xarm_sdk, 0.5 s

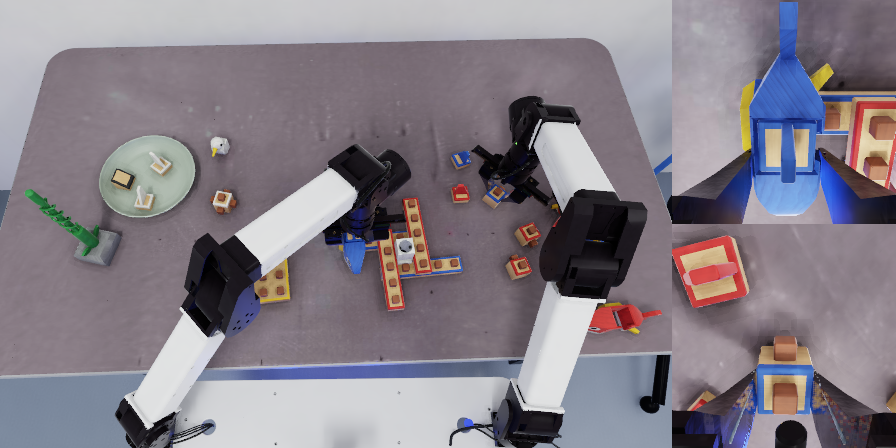R 443 -337 28, 1 1 -100, -70 -71 -1, 31. L 326 -38 63, 0 0 -100, 11 -99 0, 40. Camera 2 5 866, 41 -1 -91, 0 -100 1
right.set_servo_cartesian([443.5, -336.6, 28.0, -179.4, 0.1, -44.5])
right.set_gripper_position(302)
left.set_servo_cartesian([325.5, -38.1, 63.2, 180.0, 0.2, 6.1])
left.set_gripper_position(385)

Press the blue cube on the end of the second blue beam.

right.set_servo_cartesian([387.1, -298.8, 66.6, -179.7, 0.3, -61.9])
right.set_gripper_position(0)
left.set_servo_cartesian([321.9, -35.2, 48.2, 181.7, 2.0, 6.0])
left.set_gripper_position(0)
